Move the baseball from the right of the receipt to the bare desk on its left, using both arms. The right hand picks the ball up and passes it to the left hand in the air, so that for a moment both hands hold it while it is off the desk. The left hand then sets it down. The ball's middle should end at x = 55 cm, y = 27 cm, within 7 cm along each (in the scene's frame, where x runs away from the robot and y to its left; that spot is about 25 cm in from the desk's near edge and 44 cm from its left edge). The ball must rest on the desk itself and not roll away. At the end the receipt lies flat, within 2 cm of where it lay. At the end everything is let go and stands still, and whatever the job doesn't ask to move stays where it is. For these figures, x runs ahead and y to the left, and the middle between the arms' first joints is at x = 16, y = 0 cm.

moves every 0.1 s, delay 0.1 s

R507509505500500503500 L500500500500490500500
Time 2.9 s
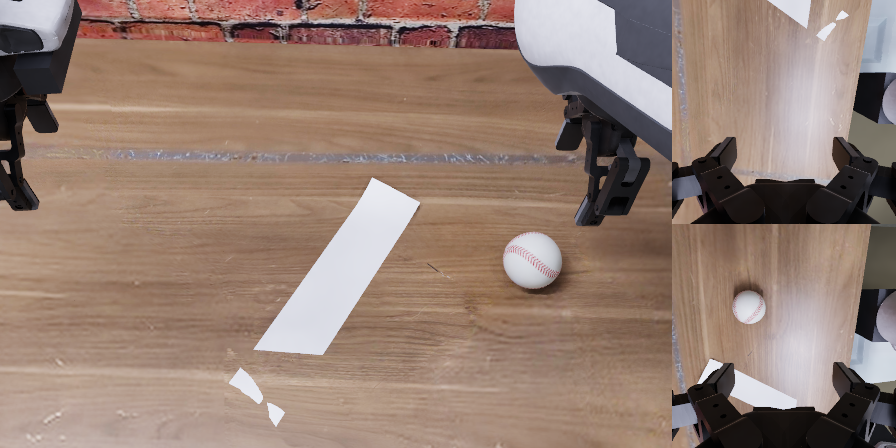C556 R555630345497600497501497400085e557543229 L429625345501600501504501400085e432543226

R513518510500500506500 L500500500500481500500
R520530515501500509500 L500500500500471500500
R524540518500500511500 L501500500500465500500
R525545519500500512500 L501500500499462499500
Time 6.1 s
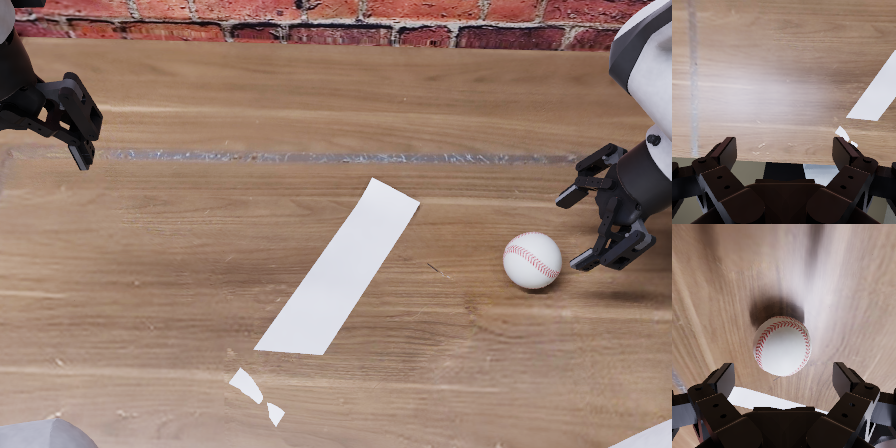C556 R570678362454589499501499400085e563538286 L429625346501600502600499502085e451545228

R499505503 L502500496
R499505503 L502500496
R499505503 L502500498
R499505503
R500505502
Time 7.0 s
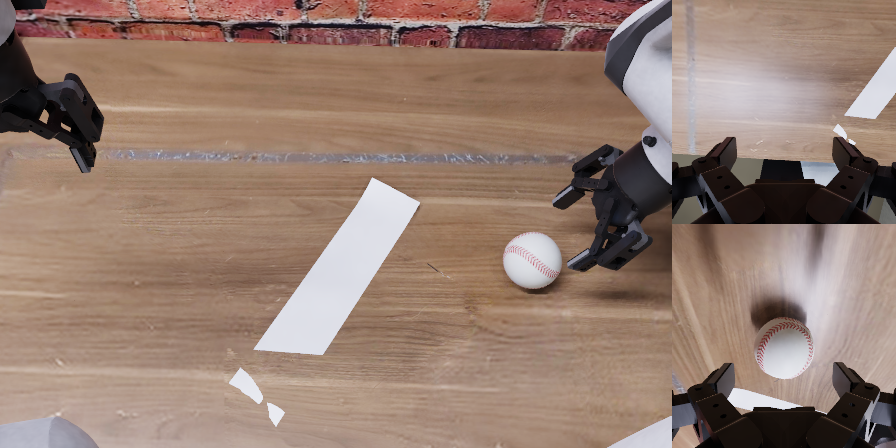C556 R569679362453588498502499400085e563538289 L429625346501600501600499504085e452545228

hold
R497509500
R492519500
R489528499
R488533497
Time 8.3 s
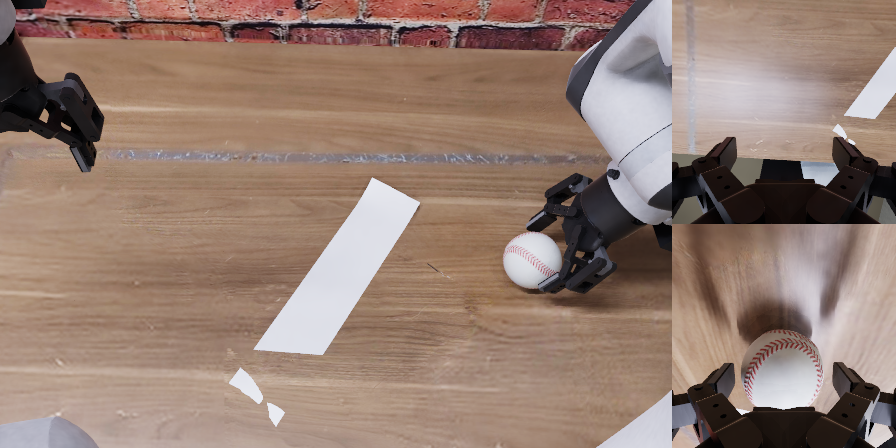C556 R564692362452588499502499400085e559543300 L429625346501600501600499504085e452545228

R495511501
R496509501
R497507501
R498506502
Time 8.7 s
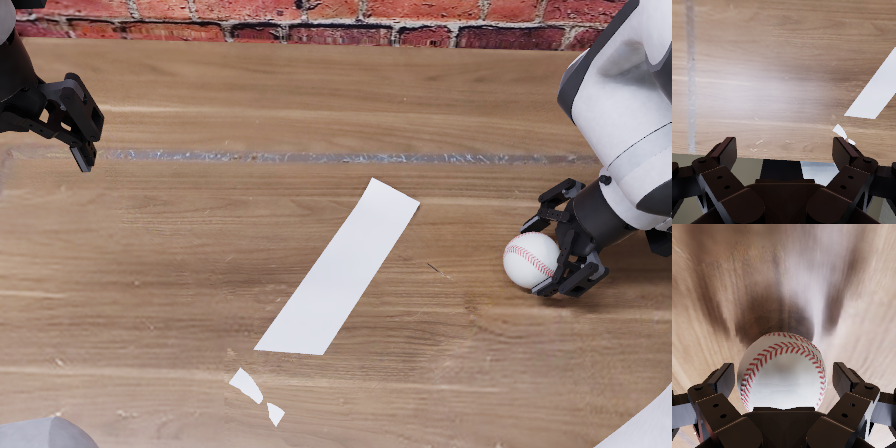C556 R562695361453588499502499400085e559544302 L429625346501600501600499504085e452545228

R498504502
R499503502
R499502501501500499460
R499502501501500499460
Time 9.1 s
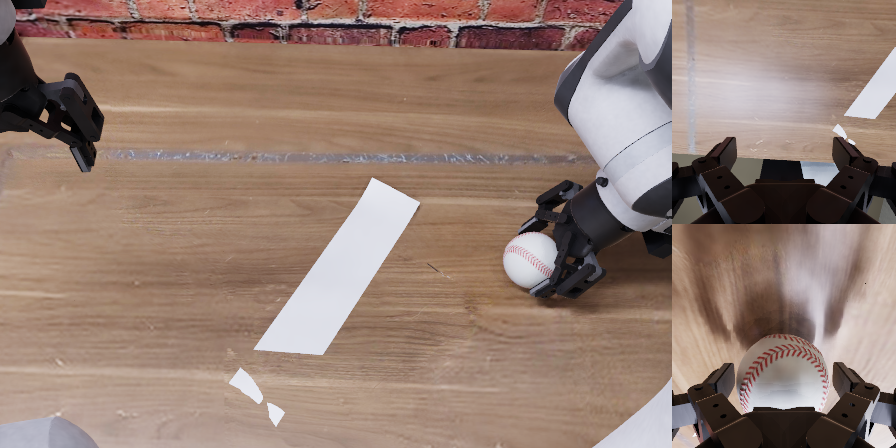C556 R562695362453588499502499400083e559544303 L429625346501600501600499504085e452545228

R499502501501500499460
R499502500500500499460
R499502500500500499460
R499502500500500499460
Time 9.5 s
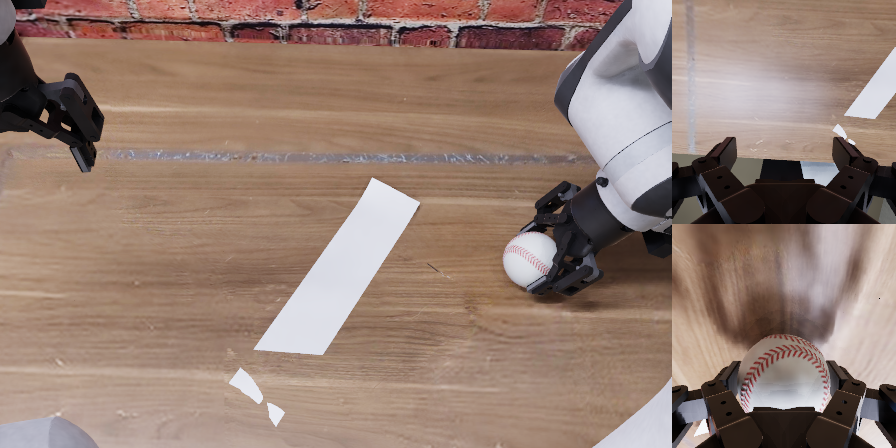C556 R562695362453588499502500400071e559544303 L429625346501600501600499504085e452545228

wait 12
R498489500500500503490 L507503502500500496500
R497477500500500507490 L514506505500500491500
R491463500500500512490 L521510508500500486500
R487449500500501517490 L524512511500501484500
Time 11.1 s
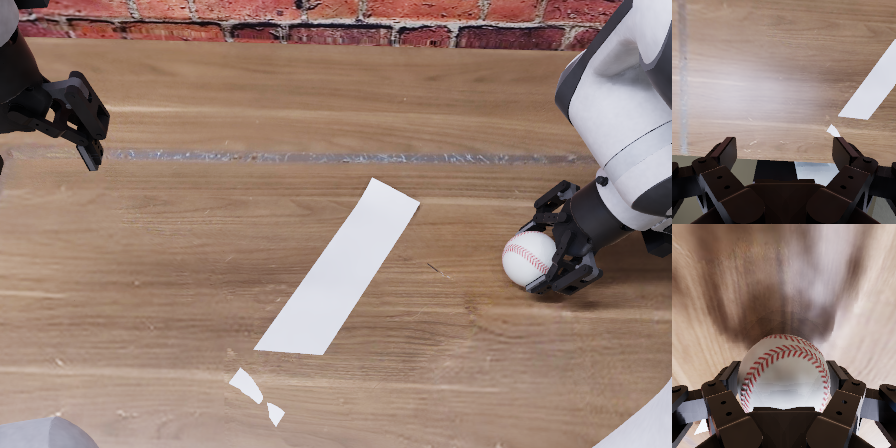C556 R561694362451587499502500400071e559544302 L432626346506600501600494505085e451544229

R485441499500501519490 L526513512501502482500
R480440497500501519490 L527514514502503481500
R474442495499501519490 L528514515502503481500
R469446493499500518490 L527515515503503482500
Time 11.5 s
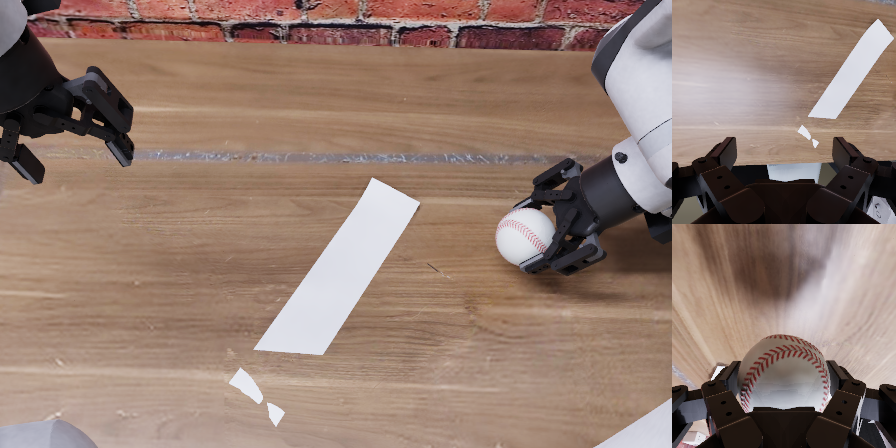C556 R555680364435576500502501400071e561541295 L441629349527596500596474506085e447541234

R464452493498500518490 L528515515503503482500
R460456493498501518490 L528516514503503482500
R458459494498501519490 L527516513503502482500
R454463494498501519490 L527517512502502482500
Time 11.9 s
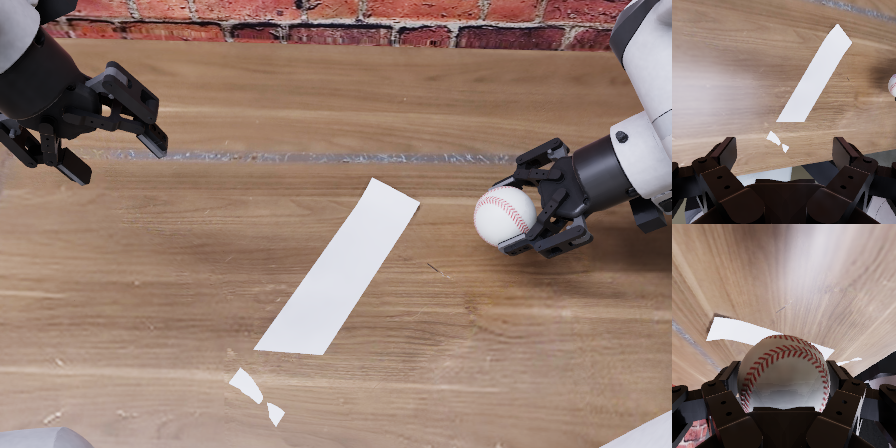C556 R546671363425566499502501400071e562539291 L448632352542591500590458505085e443539239

R452466493499501519490 L527518511502502483500
R452468492499501519490 L526519511503502483500
R450471491499500519490 L527519511503502483500
R450473491500499519490 L526519510503501483500
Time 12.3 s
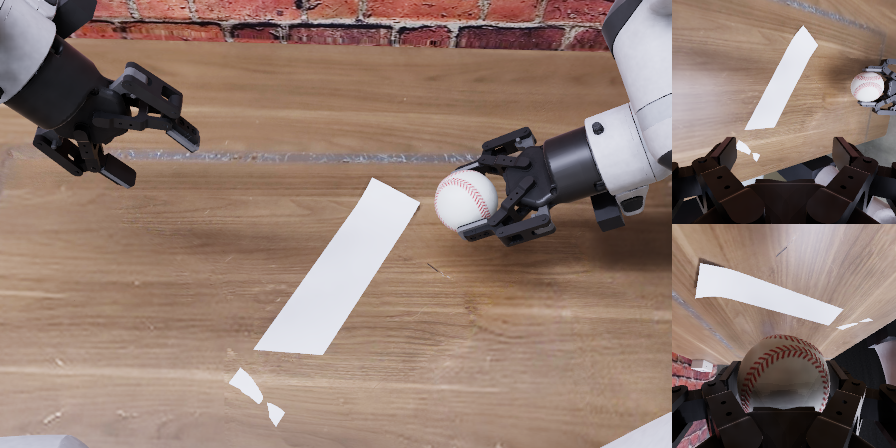C556 R532664364415552499501500400071e561539291 L457635355559581500580441504085e438536247

R450475491500499519490 L526519509503501483500
R450479491500499519490 L526520508503501483500
R451482492500499519490 L526520507503501484500
R451484492500499519490 L527520506502502484500
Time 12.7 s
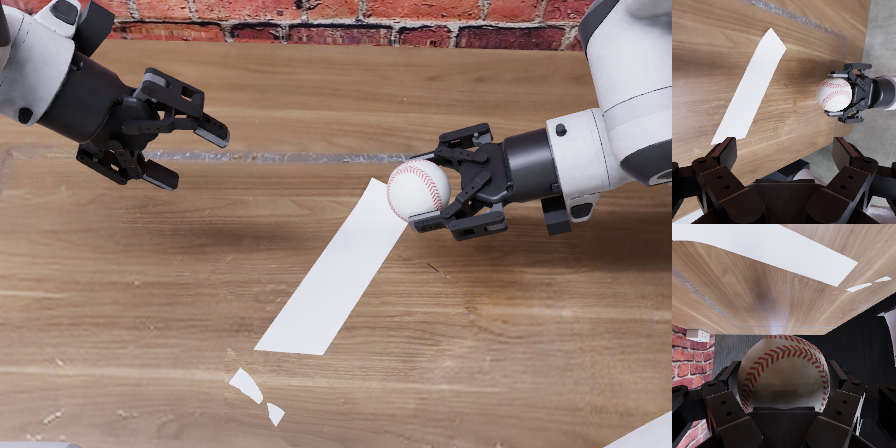C556 R517658363407537500500500400071e559540292 L466638359574568501568426503085e435535256

R452486493500499518490 L527519504502502484500
R456487493500499517490 L525517502502502484500
R462488493500499516490 L522514502502502486500
R469488494500499514490 L518512502502502488500
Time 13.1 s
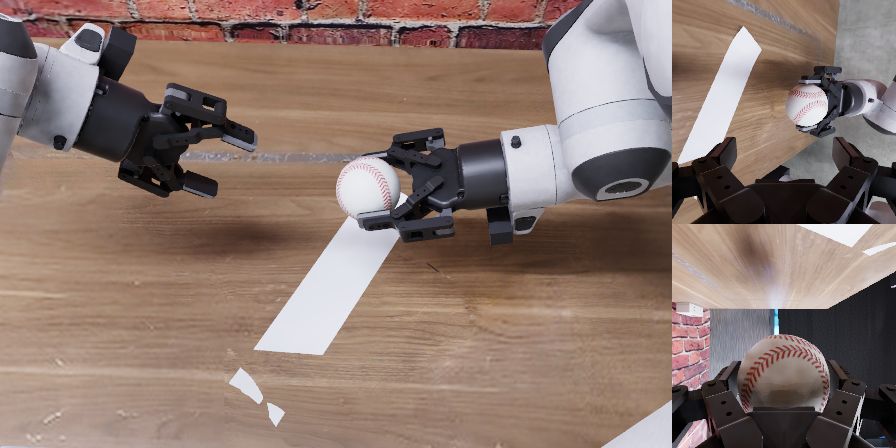C556 R503656362402522500500500400071e556542297 L474643360584554502554416502085e432535265

R478489495500499511490 L513509502502502491500
R482489497500499510490 L511507501502502493500
R485488498500499509490 L509506500502502494500
R486488498500499508490 L509505500502502495500
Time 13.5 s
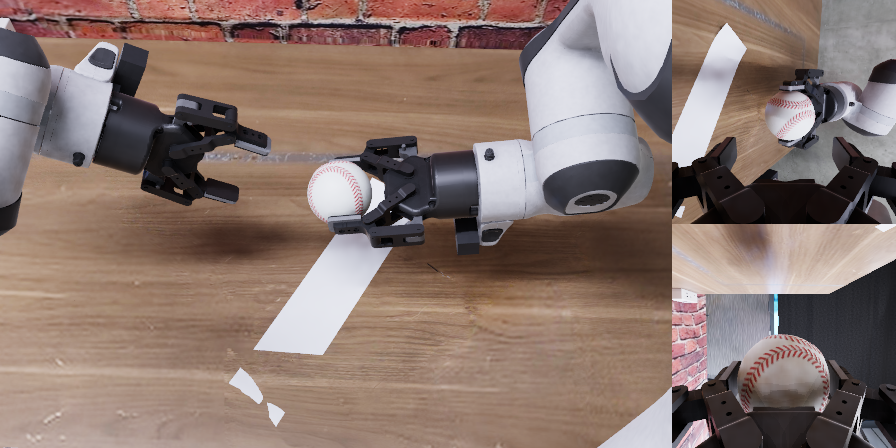C556 R495656361401513500500500400071e554543301 L478645361589546502546411502085e431535272

R487488499500498508490 L508505499501502495500
R488488499500498508490 L508505499501501496500
R489488499501498507490 L507505499502501496500
R489489499501499507490 L507505499502501496500
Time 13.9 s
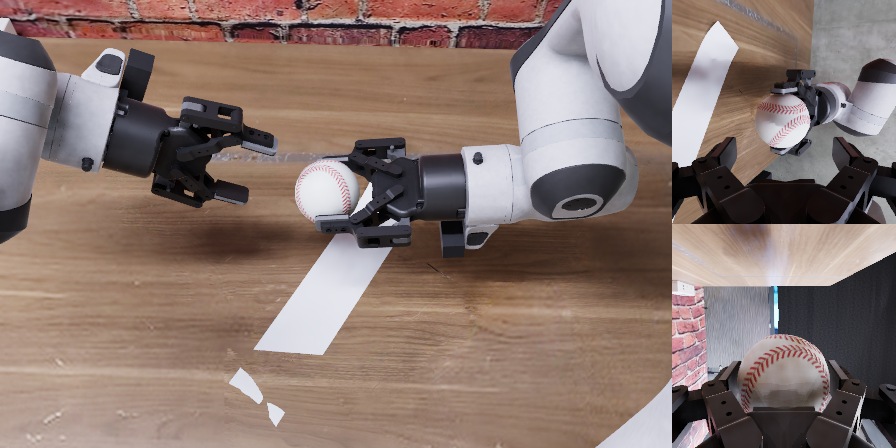C556 R492655361400510500500500400071e553544303 L480645361591542501542409502085e431535275

R491489499501499506490 L506504498502502497500
R493489498500498506490 L504504498502502498500
R496489498500498505490 L502504498
R498489499500498504490 L502503498
